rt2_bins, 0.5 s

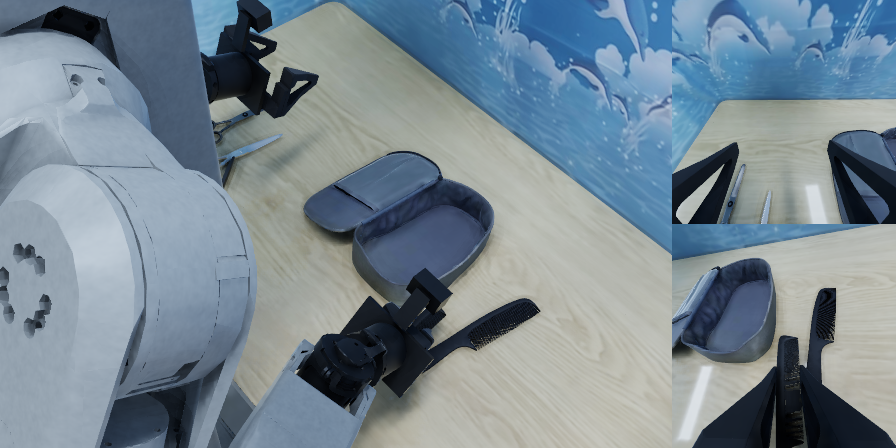R 343 -136 50, 78 17 -61, 8 -98 -17, 24. L 447 240 166, 94 0 -34, -1 -100 -1, 89. Camera -72 -476 948, 39 47 -79, 77 -64 0

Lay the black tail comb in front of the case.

0 105 152 116 134 128 153 216 128 128 128 128 128 128 2
